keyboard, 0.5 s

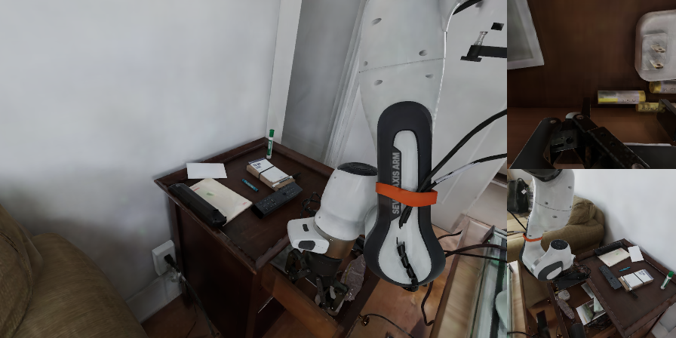R 165 552 320, -12 98 -13, 71 -1 -70, 69. Camera 732, 4 53 84, 100 -8 0

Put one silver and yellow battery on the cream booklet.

> a1 f7 x40
